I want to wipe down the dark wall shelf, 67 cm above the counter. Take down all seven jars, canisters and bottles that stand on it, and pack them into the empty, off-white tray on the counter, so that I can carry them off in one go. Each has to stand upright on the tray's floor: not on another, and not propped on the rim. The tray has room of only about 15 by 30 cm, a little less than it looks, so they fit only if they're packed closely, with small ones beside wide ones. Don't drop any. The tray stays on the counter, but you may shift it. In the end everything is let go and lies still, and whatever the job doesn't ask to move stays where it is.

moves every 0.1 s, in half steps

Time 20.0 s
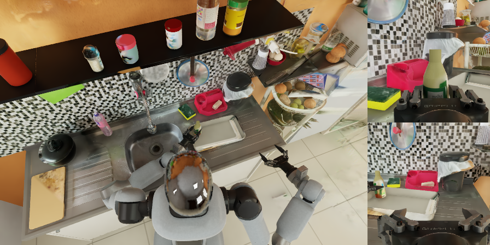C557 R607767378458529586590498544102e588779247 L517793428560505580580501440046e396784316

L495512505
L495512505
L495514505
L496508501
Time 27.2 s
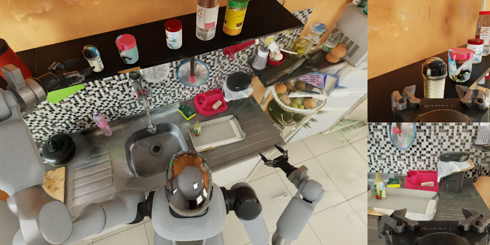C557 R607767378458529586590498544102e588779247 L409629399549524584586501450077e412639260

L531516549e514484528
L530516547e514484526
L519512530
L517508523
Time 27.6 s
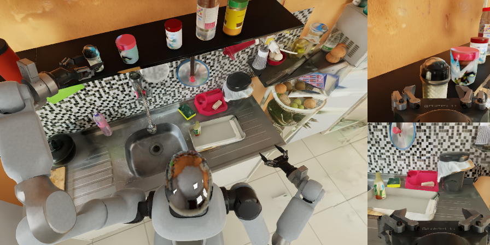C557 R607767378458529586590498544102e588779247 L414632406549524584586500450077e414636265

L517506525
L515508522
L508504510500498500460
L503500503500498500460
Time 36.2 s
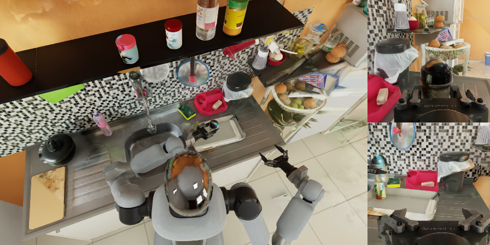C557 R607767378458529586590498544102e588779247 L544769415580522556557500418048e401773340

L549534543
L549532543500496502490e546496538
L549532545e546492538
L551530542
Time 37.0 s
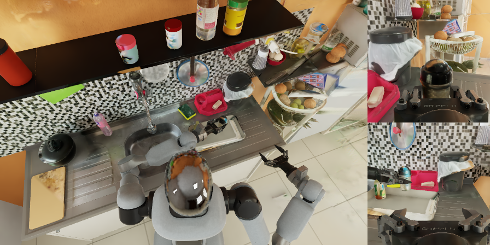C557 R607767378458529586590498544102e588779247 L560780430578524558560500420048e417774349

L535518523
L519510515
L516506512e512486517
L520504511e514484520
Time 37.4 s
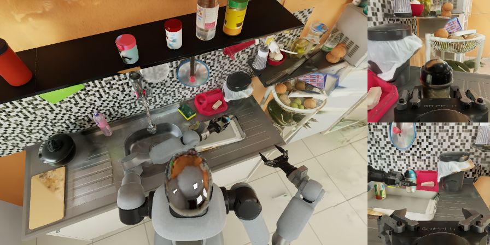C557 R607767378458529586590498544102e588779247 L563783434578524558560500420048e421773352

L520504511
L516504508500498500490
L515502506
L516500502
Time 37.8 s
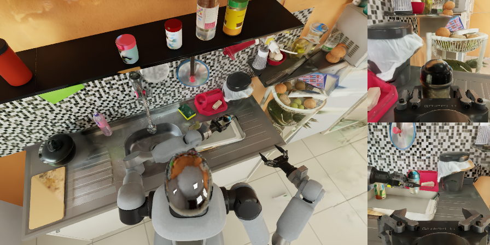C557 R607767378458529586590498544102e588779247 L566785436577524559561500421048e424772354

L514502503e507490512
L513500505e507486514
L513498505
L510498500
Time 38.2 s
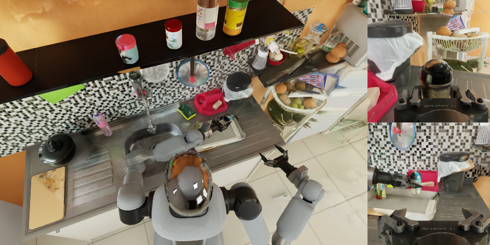C557 R607767378458529586590498544102e588779247 L567786438577524559561500421048e425771355

L507496498
L505494497
L505494495
L505494495
L505494495
L505494497
L505496497
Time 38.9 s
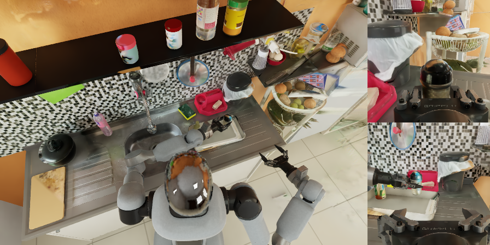C557 R607767378458529586590498544102e588779247 L567786437577524559561500421048e426771355

L502496499
hold
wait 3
L517504513
L534506527
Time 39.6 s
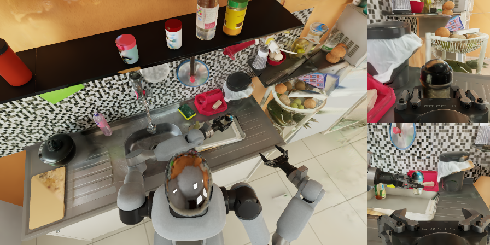C557 R607767378458529586590498544102e588779247 L570785438578523559560500420048e428771356

L543514533
L538522536
L521538524
L505544514
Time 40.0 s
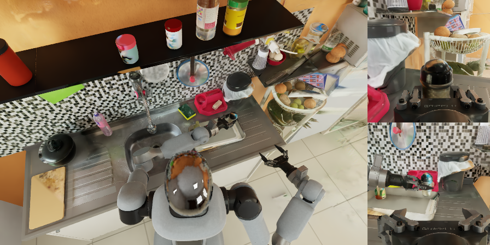C557 R607767378458529586590498544102e588779247 L577789443578523559560500420048e436770358

L497536505
L501530504
L504522507e506492508
L502528509e506490510
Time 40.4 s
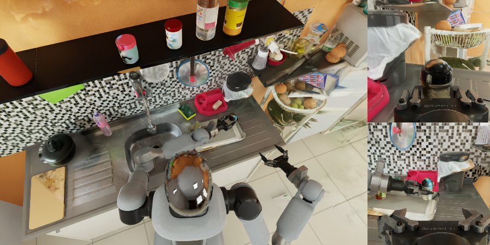C557 R607767378458529586590498544102e588779247 L577794444578523559560500420048e437770358

L500520508
L500514506
L503514503
L501516502
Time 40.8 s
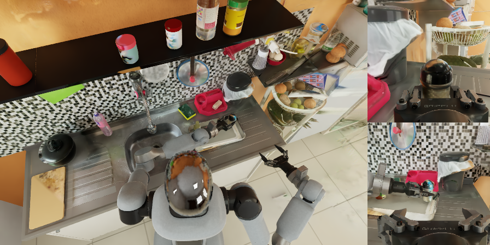C557 R607767378458529586590498544102e588779247 L578797446577523559561500420048e438769359

L501516502
L501516502
L501512502e502490509
L500508502e500490508
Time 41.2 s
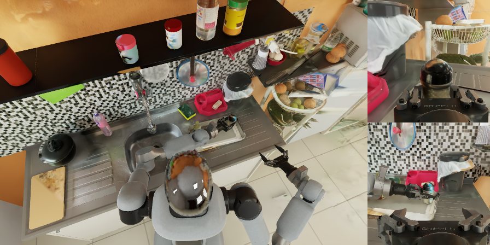C557 R607767378458529586590498544102e588779247 L578799446578523559560500420048e439769359

L497504503
L497504503
L498504501
L498502501
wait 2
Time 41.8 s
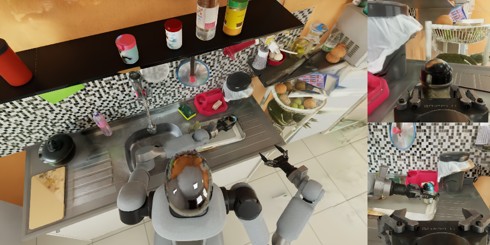C557 R607767378458529586590498544102e588778247 L578799446577524559560500420048e439768360

R484484508502498500500 L498502500500500500520
R467466517 L500502500500500500520
R452450525506496501495e522482493 L500502502500500500516
R448446526508494502495e527476490 L498502500500500502505
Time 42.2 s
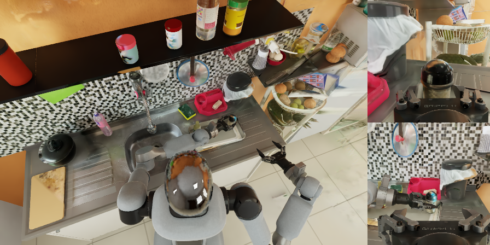C557 R601760382457526587589498545100e590778248 L578799446577524559561500420066e439768360

R447456522506492501500
R447452522505492503495
R449446524507494504500e527488509 Le498488510
R449444524507494504500e533480502 Le497486512
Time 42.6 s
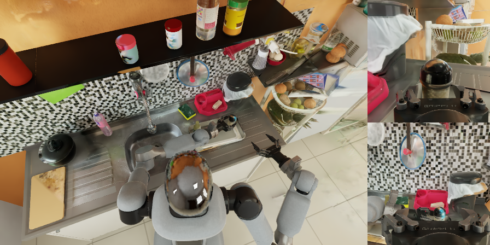C557 R591750386453520586587498549095e595776249 L578799446577524559560500420066e438767360

R464470514
R454456519504494501500 L491478494
R437432530507494504500e544482521 L481454485
R419414535514488503493e558476531 L471418476
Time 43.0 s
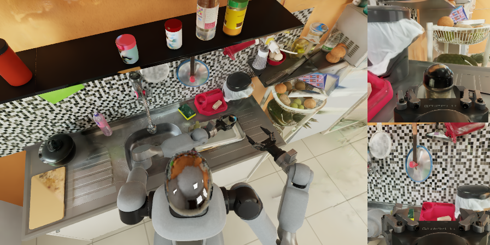C557 R581738391449515585586499552093e602773253 L574794445577525559561501421066e434766361

R419426535512486503493 L467398465
R433432531509490504495 L470416464503502495500
R443438523507492504500e549472533 L476442465501502494500
R450440518508492502500e556456522 L475466469499500496500
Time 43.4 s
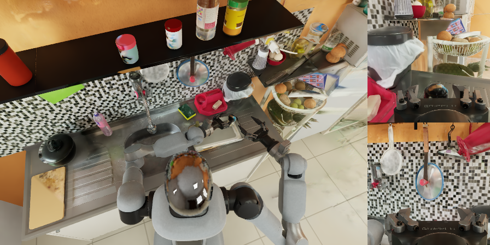C557 R569724397443508582582498557087e611770261 L567780439577523560561500421066e424764361

R467470510502494499500 L484476480
R468468511502496500500 L485484478
R461452515e544458523 L475484475500498498500
R451440515504496501500e557440529 L467478473
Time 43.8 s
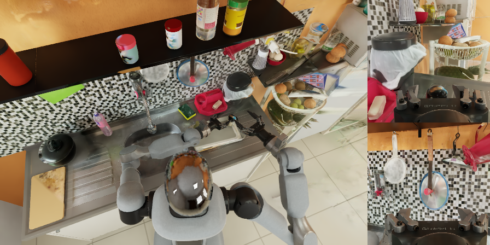C557 R562716400442505581581499559087e620763266 L562776436576521561562500422066e419764359

R466466506 L485486476
R469466507 L483488477499500496500e479510484
R464450512502498500500e542444529 L474488473e472514479
R451438513e551424535 L466488471499498496500
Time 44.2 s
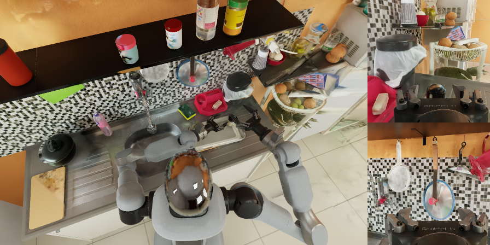C557 R555706402440504580580499560087e627753272 L557774432576520562563499422066e413766355

R469468509 L481486479
R469466507 L481492477501500496500
R465452510e533438535 L473490475
R454438511502498499500e536422544 L466490471501498496500
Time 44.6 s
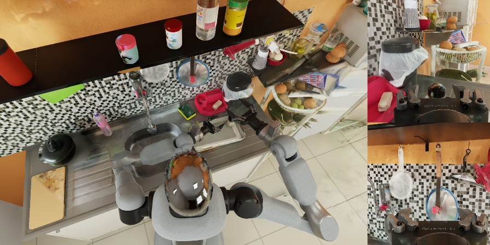C557 R549697405440504580580499560087e634742279 L551772428576518563564499423066e407766351

R468464506 L481490479
R471464507 L481496477
R466450512 L471492474499500496500
R458436512502498500500 L464492472e467510467
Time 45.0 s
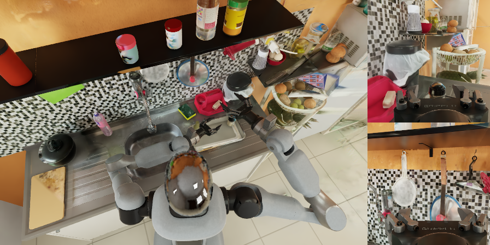C557 R541689406439504579580499561087e638731287 L545770424576516563564498424066e401767347

R473458508 L481496479499500498500e481510477
R475458510 L481496479501500496500
R468446513 L471494474
R458434512 L464498470499498498500
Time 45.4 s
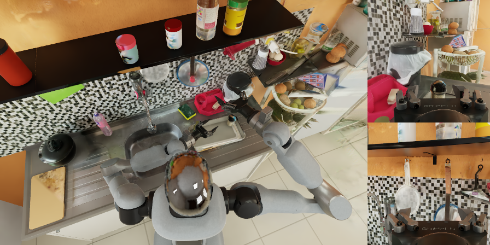C557 R535679408439504579579499561087e640720295 L539770420575514564565498424066e396768342

R475456508 L481494477
R473458508 L481496477499500496500
R468446513 L471496476
R457434514 L464498472
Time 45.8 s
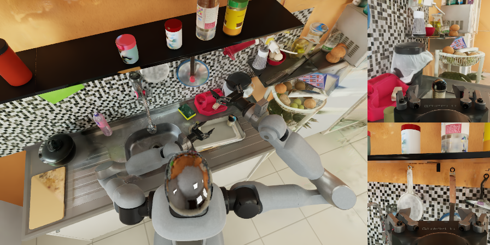C557 R528670410439504579579499561087e640709303 L533769417575513565566497425066e390767337

R475456510 L481494479501502496500e480502474
R475456508 L481498479e481504470
R468446513 L471500476
R457432514 L463496474
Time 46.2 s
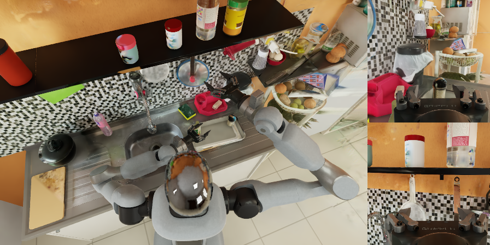C557 R522661413439504579579499561087e637698309 L527769413575511565566497425066e385766331

R475456510 L480496481
R475456510 L481498479499502496500
R468446513 L471498476
R458432512 L461502476
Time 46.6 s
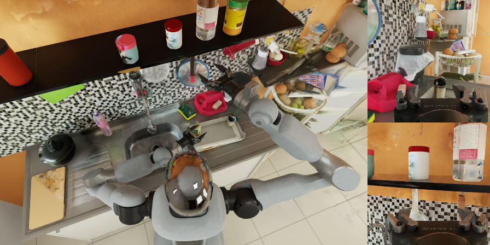C557 R515652415439504579579499561087e633687315 L521768409576510565565496424066e379763325

R475454510 L478498482e480492472
R475456510500500502500 L478498480e481492470
R466448514 L470500478
R457434516 L463500476498504500500
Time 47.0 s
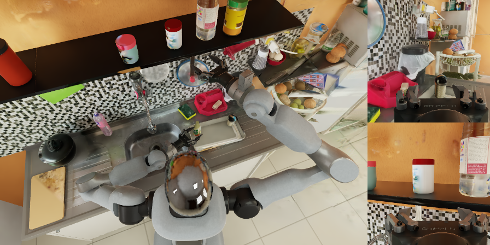C557 R509642417439504579579499561087e628677319 L515768406576510564565496424066e374759319

R475454510e472452503 L477498484
R474456512e471452499 L475498485
R465448516 L468498480498504500500
R456440520 L458502477
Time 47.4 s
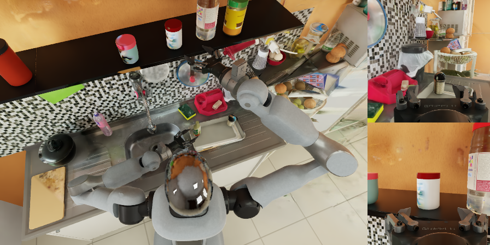C557 R502633420439504579579499561087e621667321 L508768403577511562563497422066e368752313

R457444524 L450500477498504500500e465454452
R456448528 L443502471496506501500e464444446
R472470520e466462504 L435500473495506503500
R491490510e486478490 L436496474497506503500
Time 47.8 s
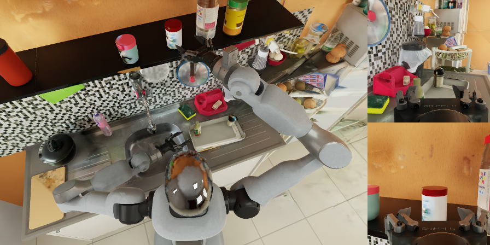C557 R495626424439504579579499561087e614659324 L496768397580514559559497420066e361740303

R503498503 L436498476497506503500
L436498476497506503500
L434496477497506503500
L434496477497504503500
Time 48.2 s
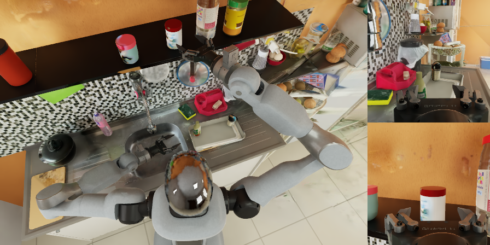C557 R495626424439504579579499561087e614658323 L483767392583517554555499416066e356722294

L431496479500504502500
Re495488486 L434494477500504502500
Re494486484 L431494479
L432492477498500501500
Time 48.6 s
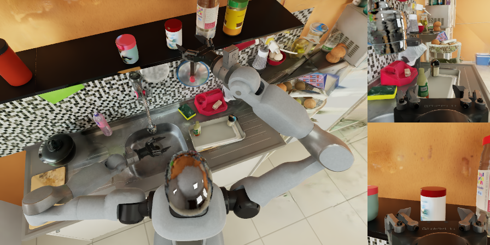C557 R495625424439503579579499561087e613657321 L470766386584518551552500414066e357706286

L432492475
L431490479498498501500e519410480
L434490477e522414485
L434488477
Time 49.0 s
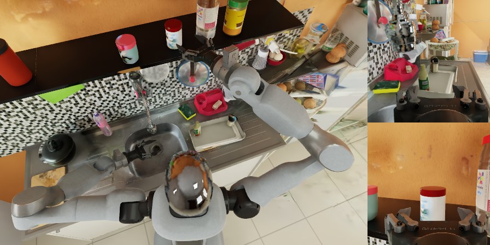C557 R495626424439504579579499561087e613657321 L457763380584520550551501414066e360689282

Re495488486 L432486477498498500500
Re494488484 L433488479
L454492493
L462492495e507496473
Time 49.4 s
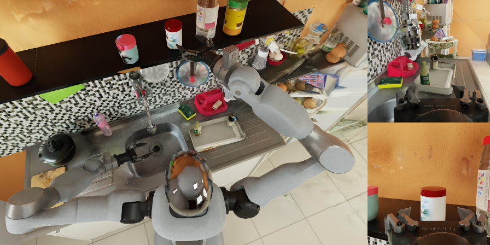C557 R495625424439503579579499561087e613656320 L447762376585521549550500413066e364680278

L463488491e506498467
L458488494500496500500
L467490494
L479492501
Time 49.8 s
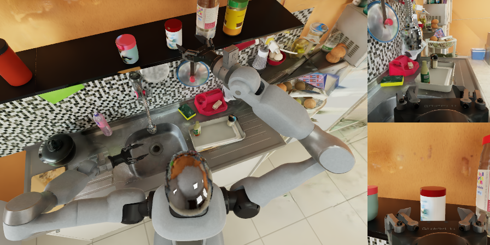C557 R495625424439504579579499561087e613655319 L442761373585522549550500413066e365679273

Re495490488 L484494500e498518475
Re495490486 L482492500e498522468
L484492500
L485494500
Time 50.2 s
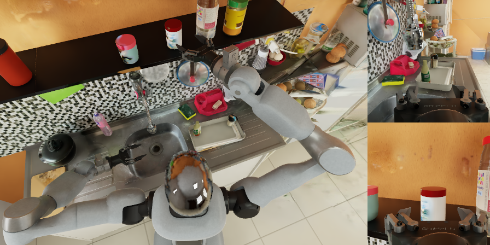C557 R495625424439503579579499561087e612655318 L439760372585522549550500413066e365681270

L485494500
L485494502e499516479
L485492500e498520475
L487492501
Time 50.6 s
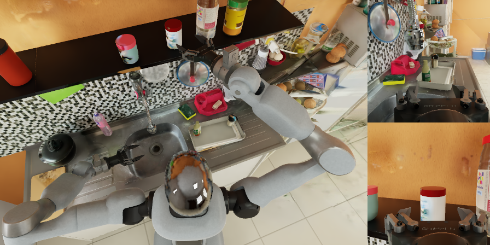C557 R495625424439504579579499561087e612654318 L437759371584522549550500413066e365682267

L493496502
L495496505
L497496505
L497496505
L497496505
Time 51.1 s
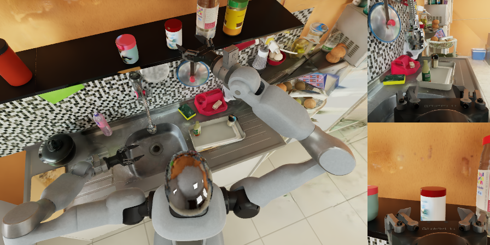C557 R495625424439504579579499561087e612654318 L437759372584522549550500414066e366683266

L497496503
hold
hold
hold
R487500519
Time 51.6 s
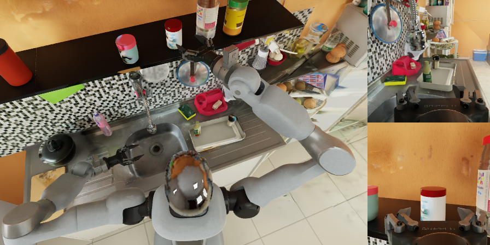C557 R495625424439503579579499561087e611654318 L436759372584521550551500414066e366683266

R476502539
R469506556
R468504560
R467504558
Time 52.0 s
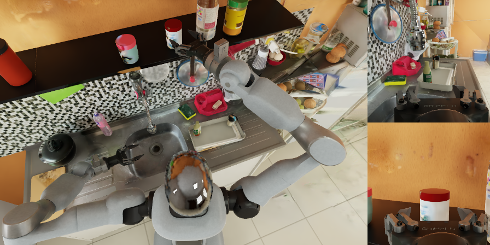C557 R488626433438503579579499562087e605651324 L436759372584521550551500414066e366683266

R470502554
R483502537
R486500532
R484498531
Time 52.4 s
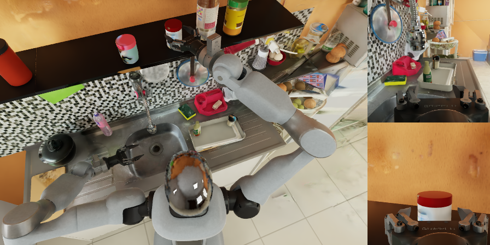C557 R483626440439504579579499561087e600649329 L436759372584521550551500414066e366683266

R484502529
R494502517498502501460
R502500509500502502460
R505498505500502500468
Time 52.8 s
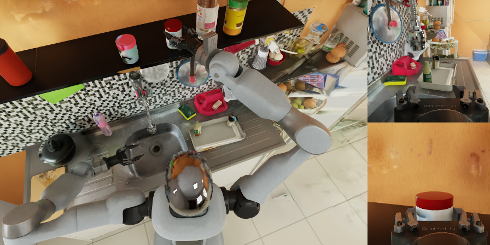C557 R481626443439504579579500561064e597648331 L436759372584521550551500414066e366683266

R503500503500500500483
R503498503500500500483
R505498503500500500483
R505490503
R503482503
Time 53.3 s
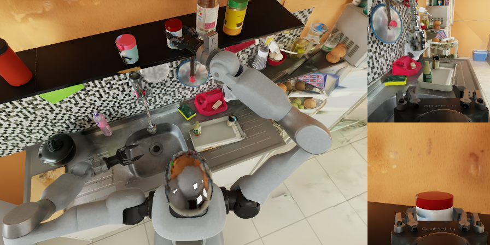C557 R482626443439504579579500561064e597648331 L436759372584521550551500414066e366683266

R500470500
R497464497
R499470496
R499482496
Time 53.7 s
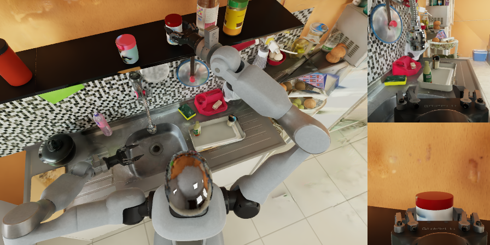C557 R482622444439504579579500561064e596647331 L436759372584521550551500414066e366683266

R499494498
R499496498
R499494498
R499494498
R499496498
hold
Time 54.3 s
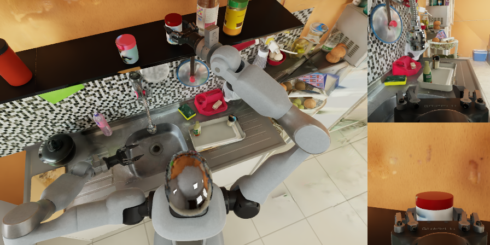C557 R482621443439504579579500561064e596647330 L436759372584521550551500414066e366683266

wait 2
R515494481
R528488464
R541484451
R544486447
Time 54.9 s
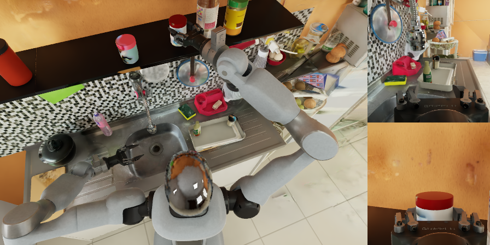C557 R487619436439504579579500561064e601648326 L436759372584521550551500414066e366683266

R545492445
R545496445499500498490
R547506446
R548508448499500498490e540518448
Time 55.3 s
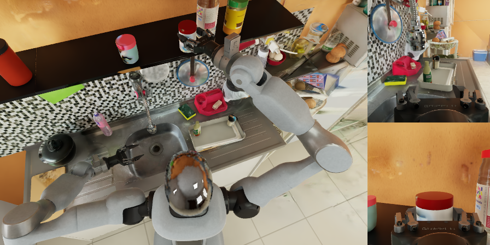C557 R496618425439505579579500562064e609652318 L436759372584521550551500414066e366683266

R548522450499498496490e540522448
R545530453500498494490
R545542462497498495490
R540548465
